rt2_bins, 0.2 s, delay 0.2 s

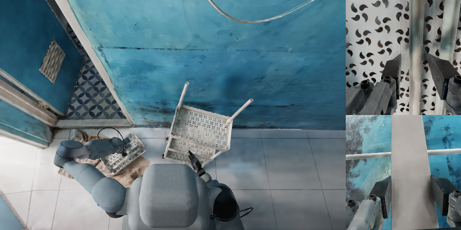R 267 -126 319, 87 50 -1, 6 -9 99, 44. L 311 354 40, -1 3 -100, -77 -64 -1, 31. Camera 34 -2 1574, 37 -1 -93, 0 -100 1

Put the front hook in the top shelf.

0 128 128 128 128 128 128 255 128 128 145 128 128 128 173
